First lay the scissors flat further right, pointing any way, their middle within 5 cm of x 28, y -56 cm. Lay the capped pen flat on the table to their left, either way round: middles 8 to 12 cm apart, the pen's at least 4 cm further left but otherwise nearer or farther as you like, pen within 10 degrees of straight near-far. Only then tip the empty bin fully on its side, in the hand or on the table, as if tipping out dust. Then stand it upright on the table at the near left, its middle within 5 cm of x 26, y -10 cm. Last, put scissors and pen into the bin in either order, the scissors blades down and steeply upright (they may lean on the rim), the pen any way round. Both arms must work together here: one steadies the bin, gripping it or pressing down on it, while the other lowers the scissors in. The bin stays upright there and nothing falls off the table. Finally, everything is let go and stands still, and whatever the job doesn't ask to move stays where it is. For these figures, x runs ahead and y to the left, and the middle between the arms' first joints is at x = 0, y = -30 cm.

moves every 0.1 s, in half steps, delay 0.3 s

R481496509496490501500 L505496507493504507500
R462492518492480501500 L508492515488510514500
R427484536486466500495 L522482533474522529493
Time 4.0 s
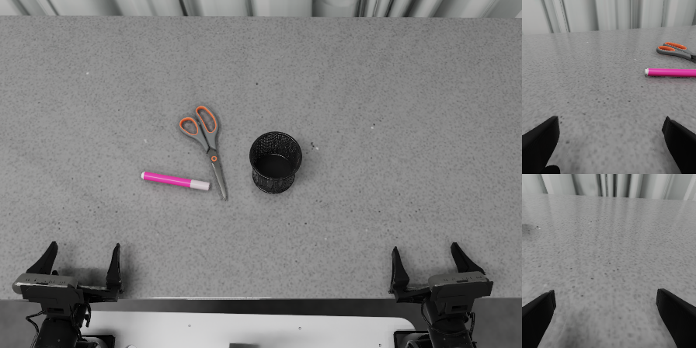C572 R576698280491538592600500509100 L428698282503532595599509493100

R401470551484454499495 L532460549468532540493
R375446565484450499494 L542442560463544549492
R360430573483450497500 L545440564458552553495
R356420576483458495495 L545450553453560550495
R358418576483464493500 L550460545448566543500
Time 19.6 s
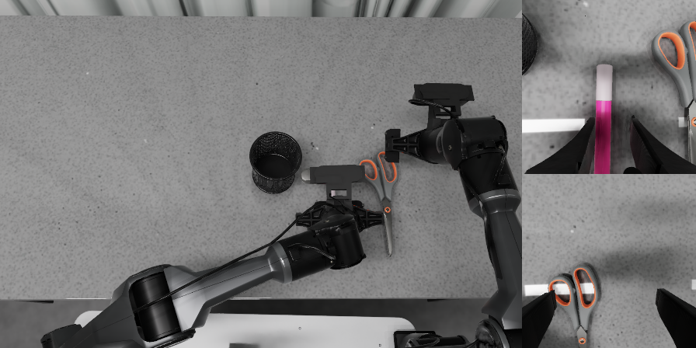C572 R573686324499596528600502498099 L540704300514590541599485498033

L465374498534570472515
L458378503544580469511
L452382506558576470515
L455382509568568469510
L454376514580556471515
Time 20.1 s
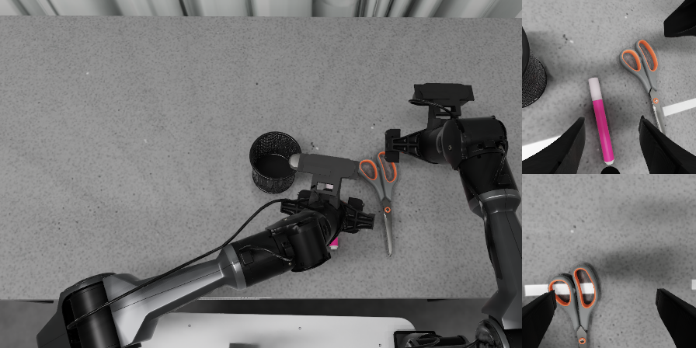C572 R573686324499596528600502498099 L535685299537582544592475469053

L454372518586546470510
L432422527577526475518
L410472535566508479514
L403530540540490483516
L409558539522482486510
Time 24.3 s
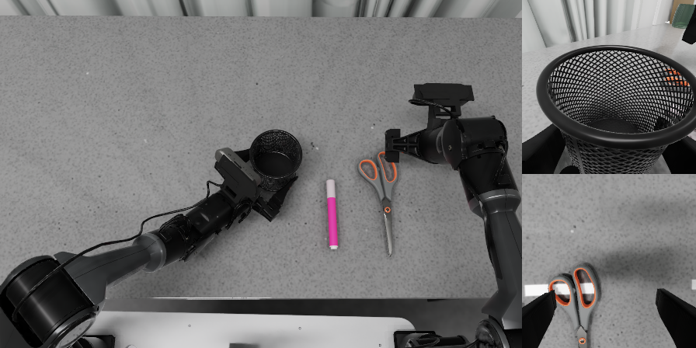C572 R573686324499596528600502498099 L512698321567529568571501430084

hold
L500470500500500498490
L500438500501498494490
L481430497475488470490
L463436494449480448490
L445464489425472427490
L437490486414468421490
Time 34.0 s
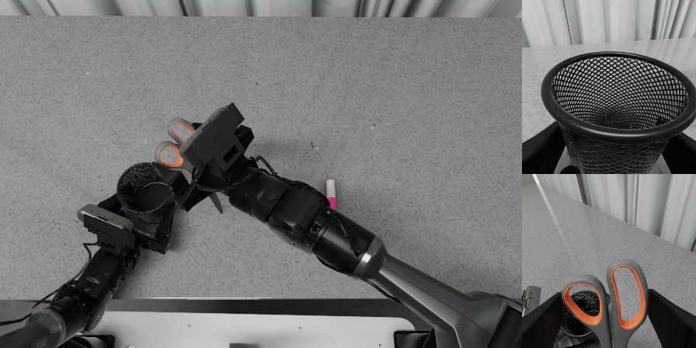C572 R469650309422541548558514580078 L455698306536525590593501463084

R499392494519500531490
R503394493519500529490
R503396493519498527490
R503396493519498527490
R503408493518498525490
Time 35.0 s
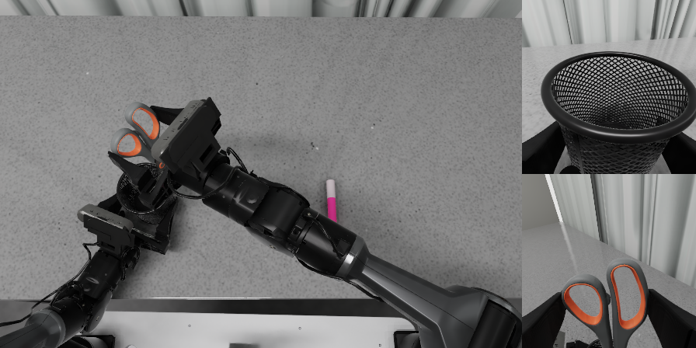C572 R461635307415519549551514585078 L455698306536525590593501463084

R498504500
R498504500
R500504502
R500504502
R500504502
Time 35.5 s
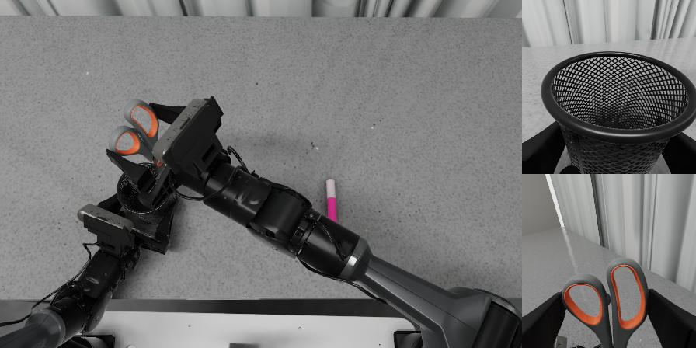C572 R461633307414517549551514585078 L455698306536525590593501463084

hold
hold
hold
hold
hold
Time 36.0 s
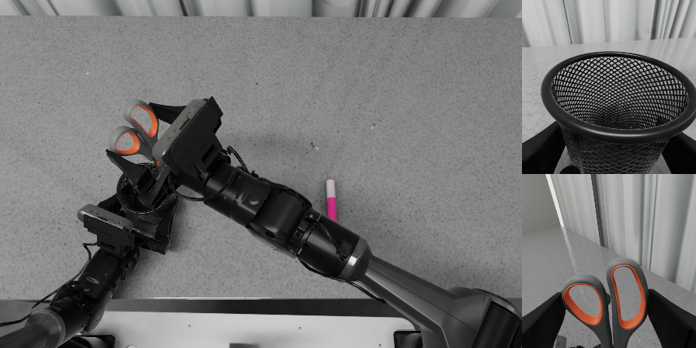C572 R461633307414517549551513585078 L455698306536525590593501463084

R478502514495500497490
R456502527491500495490
R428512546487502492490
R412524557482502489490
R431560548480504487490
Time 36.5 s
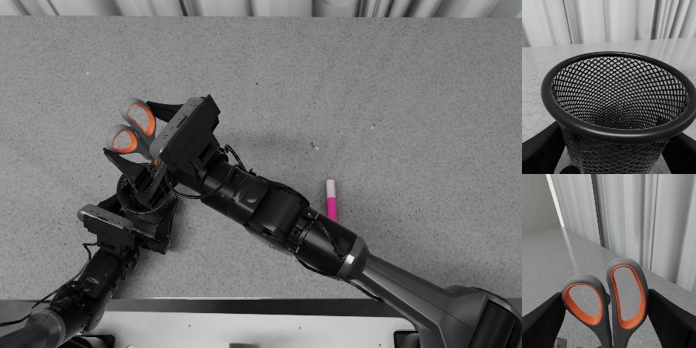C572 R459632308414517549551514585078 L455698306536525590593501463084

R456590529480504487490
R484602511482504489490
R498598500485502492490
R507594495489502496490
R509590492489502498490
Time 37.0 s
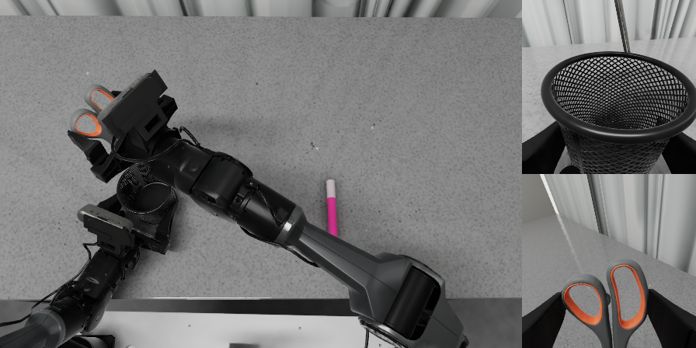C572 R445644317417529547553520582078 L455698306536525590593501463084

R509574490490502500490
R509556492492502501490
R507526493496502503523
R505506495499502504523
R505492495498500502519
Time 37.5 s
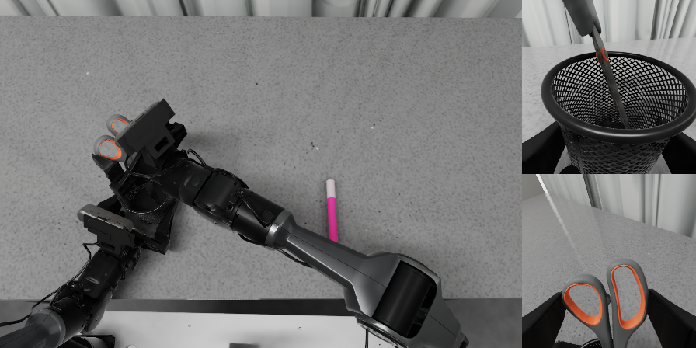C572 R445666317420539545556524579078 L455698306536525590593501463084

R507494495
R507496495
R507496495
R508498497
R509502494
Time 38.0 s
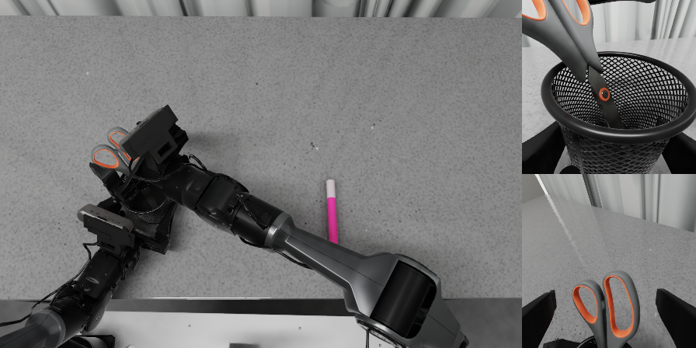C572 R445669316419538545556526579099 L455698306536525590593501463084

R513510492497500494500
R526502484
R541490477
R565498473492504491500
R581512475485506484500
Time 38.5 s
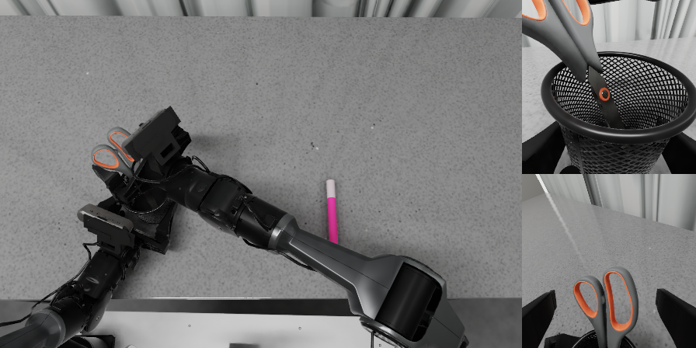C572 R447669315420539545556526579099 L455698306536525590593501463084

R601552488473514472496
R620586503463522459500
R641594507456528454494
R655588503456530452500
R662578498456532454495
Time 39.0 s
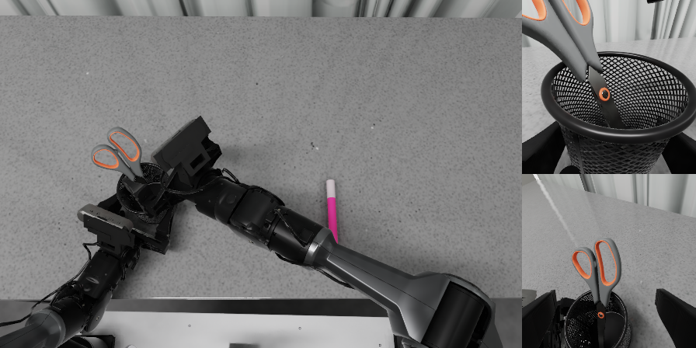C572 R462669309425550544561527574097 L455698306536525590593501463084

R665574493456536456500
R667578493454540455495
R671584490454542455500
R672588488452544453495
R674590486450546453500
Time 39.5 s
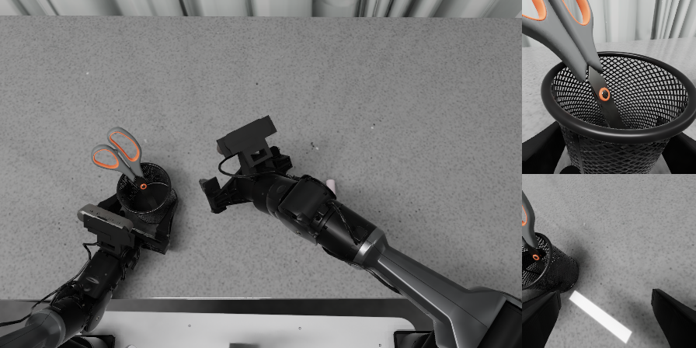C572 R492679309450577540582526552089 L455698306536525590593501463084

R667588483448548456500
R663588480448550456500
R634576478453540463500
R608566476460532468500
R571554476468520475500
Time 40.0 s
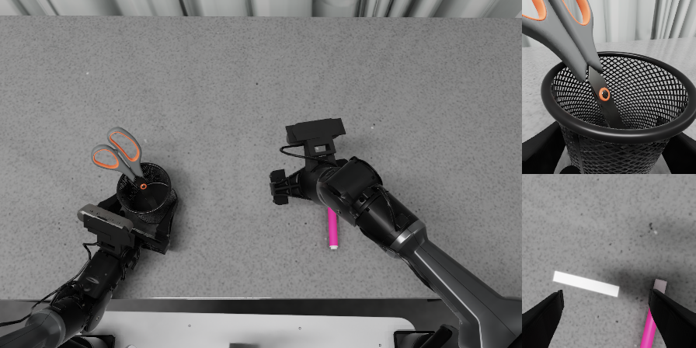C572 R522688309479594528597516519084 L455698306536525590593501463084

R545548476472512480500
R533546478477506482500
R529544479477504482500
R527544477477504482500
R527544477477504482500
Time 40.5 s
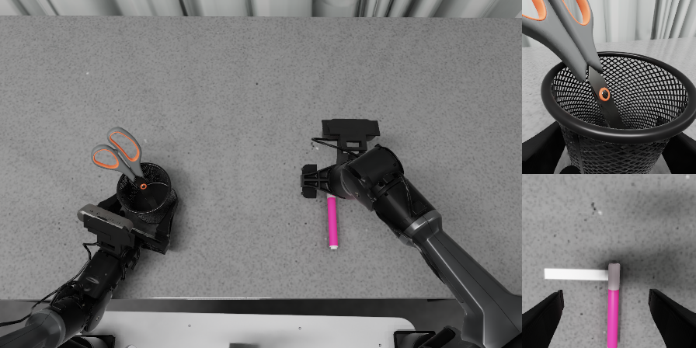C572 R535691308490597520599510502084 L455698306536525590593501463084

R523536482481504485500
R518522485488502490500
R511510490493502495500
R505504495
R502502498
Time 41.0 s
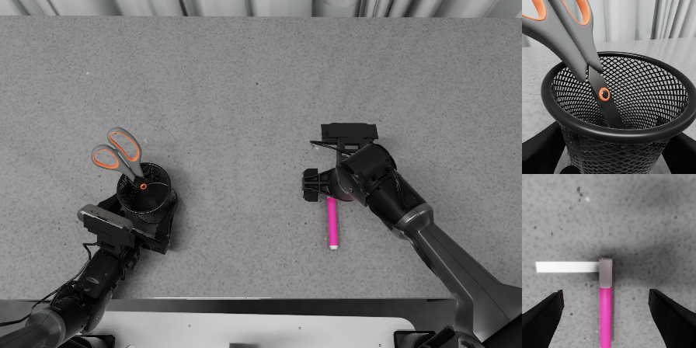C572 R537696307496599513600504500084 L455698306536525590593501463084

hold
hold
hold
R497522507500500500474
R494542513500500500474
R489556520500500500466
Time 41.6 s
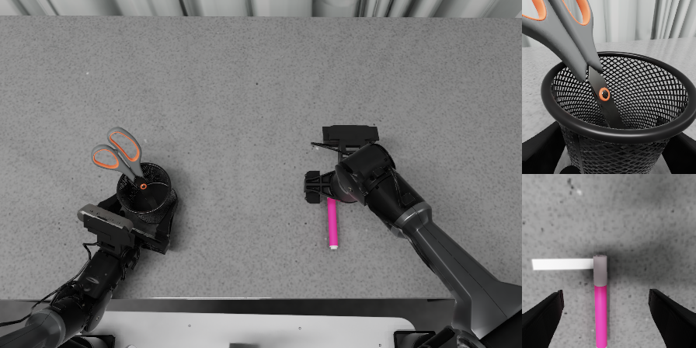C572 R538697306498599511600503499084 L455698306536525590593501463084

R488560524500502500478
R489544520502500502489
R494530513
R495512509504500501461
R497508505502500502461
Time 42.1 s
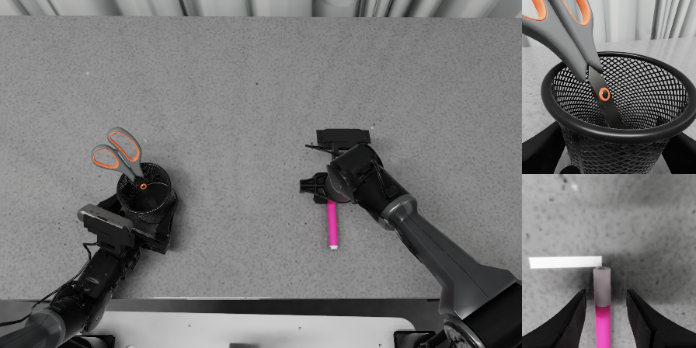C572 R538706308499600508600501499039 L455698306536525590593501463084

R500508502500500500476
R502508500500500500486
R502508500500500500486
R502508500500500500486
R502506500
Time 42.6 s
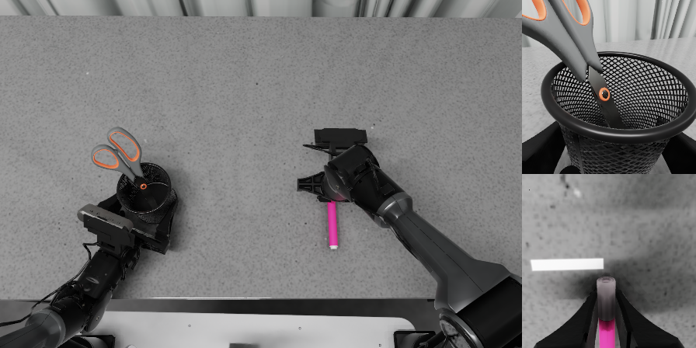C572 R537707309498599510600502498015 L455698306536525590593501463084

R502506500
R502506500
R502506500
R502506500
R502506500
R502506500
R502506500
R500478500504500501490
R500450502507500503490
R472406503523486515490
R442364503538474524490
R395354503559454537490
R358362501570438545490
R340370500579432552490
R335372496582432556490
R332362491585436559490
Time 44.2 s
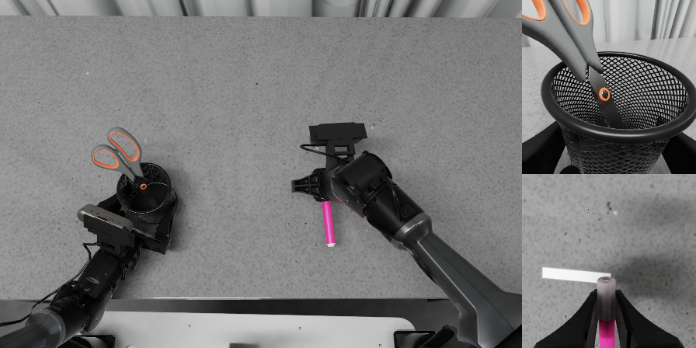C572 R529691308485595526598512514015 L455698306536525590593501463084

R332350487588440565490
R335340480590448568490
R340332477591454572490
R352328473587462575490
R364332472587466573490
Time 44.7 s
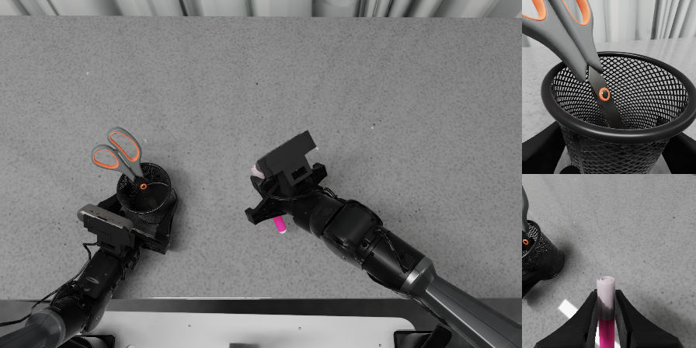C572 R499674305442564549575520563015 L455698306536525590593501463084

R397350476571478565490
R426362480556486558490
R461378486538494547490
R484388490526498538490
R499398494520500533490
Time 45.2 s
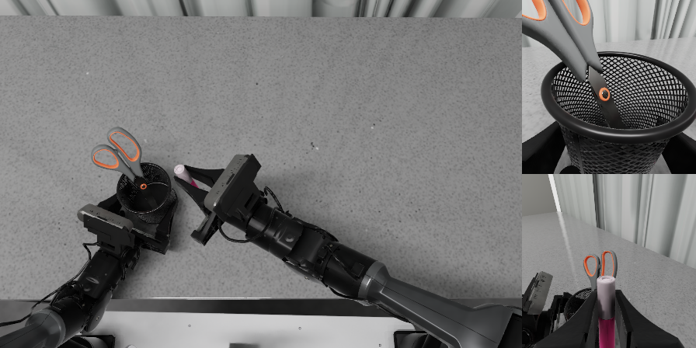C572 R472660301414518549550506586015 L455698306536525590593501463084

R501404496517500530490
R503406495515500530490
R503406493515500528490
R503418495514500526490
R505438495511500518490
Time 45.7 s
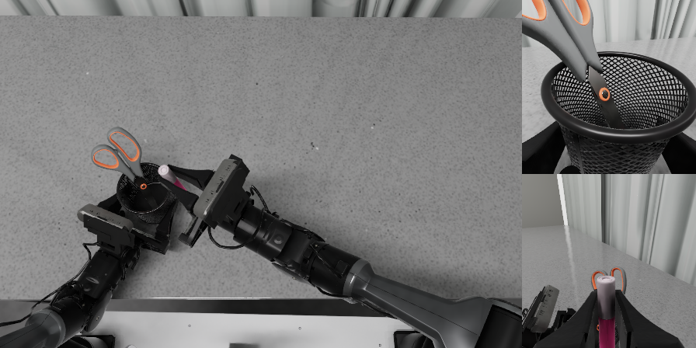C572 R468656300412508548548502588015 L455698306536525590593501463084

R505460495506500513490
R504480497503500506490
R502494498
hold
hold
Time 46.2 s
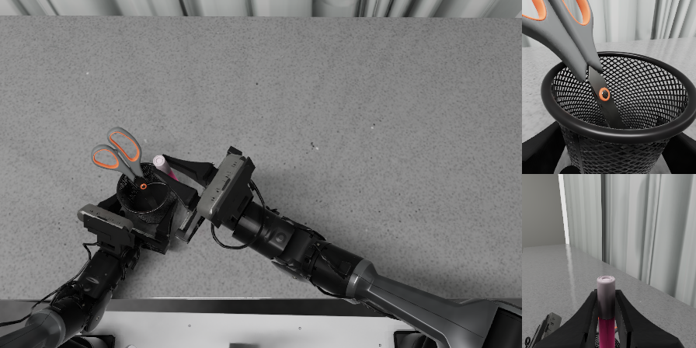C572 R468646300412496548548502588015 L455698306536525590593501463084

hold
R475502510500500502490
R450500518500498502490
R437534524
R437570526502498500490
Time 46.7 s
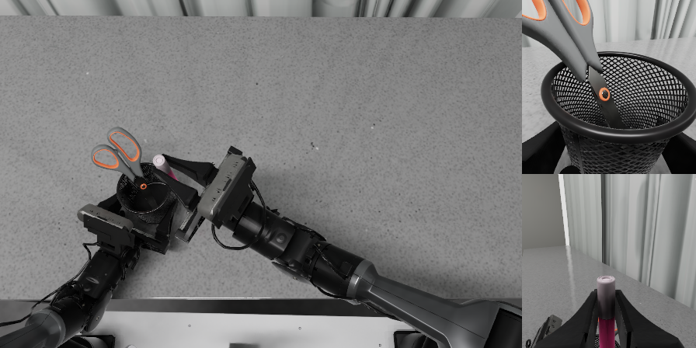C572 R468645300412495548548502588015 L455698306536525590593501463084

R459600519
R479608509500498498490
R494606501
R502606498
R502596498497498496490
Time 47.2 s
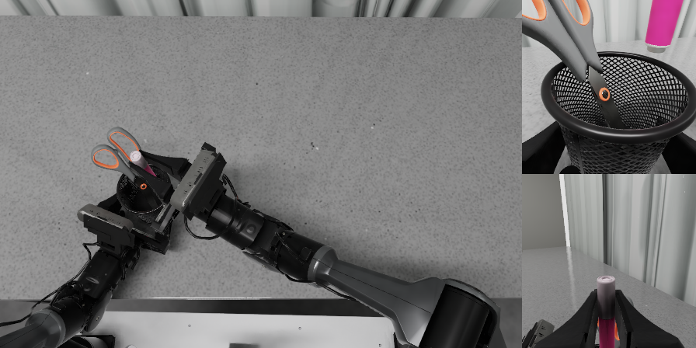C572 R458655304412493547547502588015 L455698306536525590593501463084

R504584497
R503552495500498498517
R503528493500498498517
R501512494500498500514
R501508496
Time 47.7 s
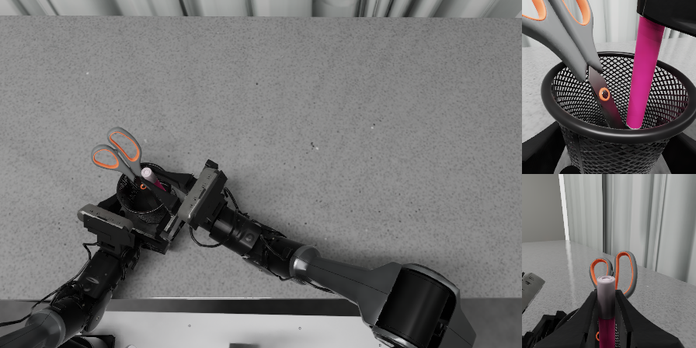C572 R457673305412494547547502588016 L455698306536525590593501463084

R501510496
R501512496
R501512496
R505512495
R509510494497500496500
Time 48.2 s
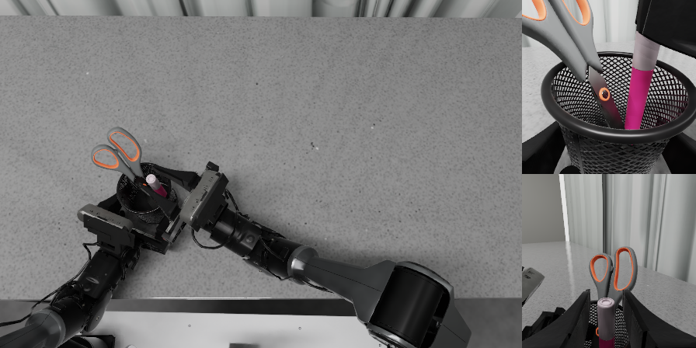C572 R458674305412493547547502588031 L455698306536525590593501463084

R532500483498500498507 L500500500500500500518
R550488472500500498507 L500500500500500500518
R582470454500500500512 L500502500500500500515
R602456445500500502509
R593460448500500502508 L497494492
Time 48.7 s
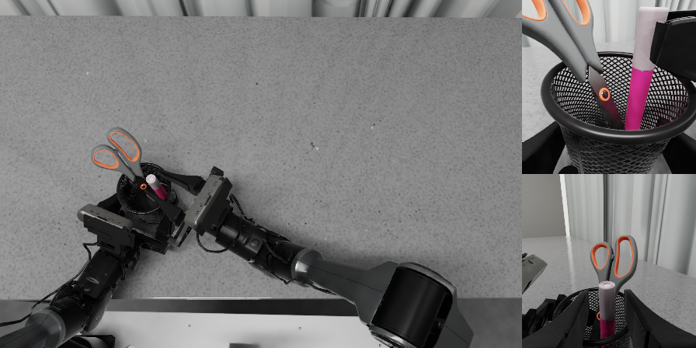C572 R461677303412497547547502588036 L455698306536525590593501463092

R572470460500500502505 L493488485498500500500
R539488479 L487480472494500501500
R517500493 L484480462488500504500
R504506499 L480480455485500507500
R500508502 L480480453483500507500
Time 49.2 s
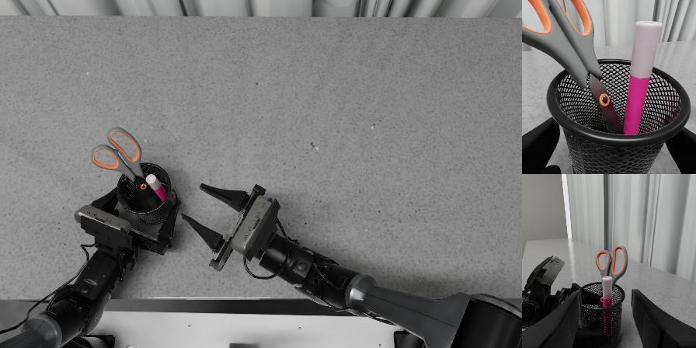C572 R478669293412495547547502588049 L454695305536523590593501463100

R500508502 L480478453483500507500
R500508502 L480480455483500507500
R498508502 L484488462485500505500
R498506502 L487496472487500504500
R498506502 L492502485488500504500
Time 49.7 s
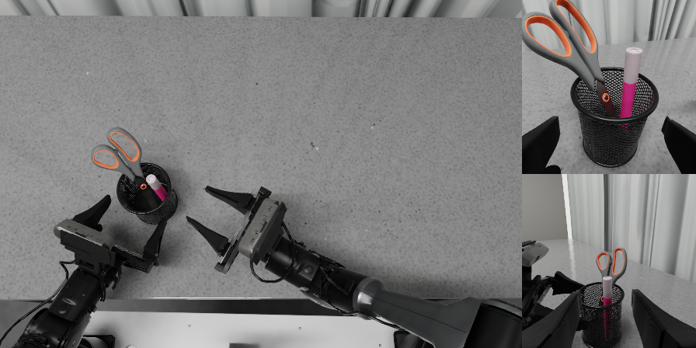C572 R479669292412495546546502589050 L450688296536529589593501462100

R498506502 L497508494490500504500
R498504502 L498510500492500501500
L498508502
L499508504
L499508504
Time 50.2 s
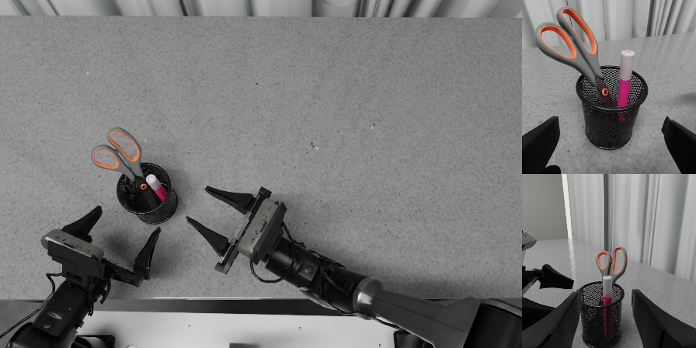C572 R479669292412495546546502589050 L448685291536533587592501462100

L501508504
L500508502
L498506502
L498504502
hold
